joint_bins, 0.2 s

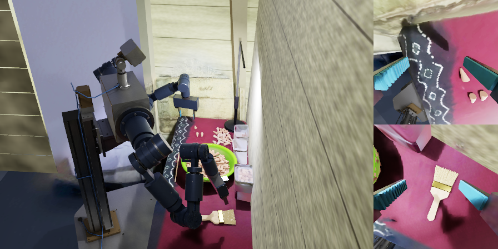R joints 121 -68 61 134 34 -129 -130, 315 -429 127, 33 1 -95, -2 -100 -2, 92. L joints -117 -97 118 -96 3 120 -76, 464 357 50, 11 11 -99, 76 -65 1, 91. Camera -249 -1392 1275, 31 76 -56, 93 -38 0

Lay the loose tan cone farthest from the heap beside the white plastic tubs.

128 128 128 128 128 128 128 254 118 107 131 168 146 121 87 254
